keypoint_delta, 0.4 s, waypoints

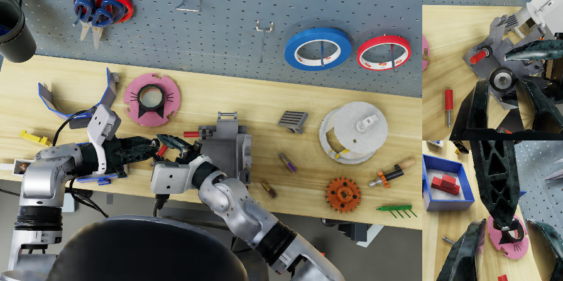R -96 679 148, -76 36 53, 26 -58 77, 37. L -112 681 150, 85 45 28, 51 -59 -62, 23. Camera 811, 0 97 23, 100 0 0

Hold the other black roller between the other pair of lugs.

R496503503502498503499503496 L500500500497503503503497496
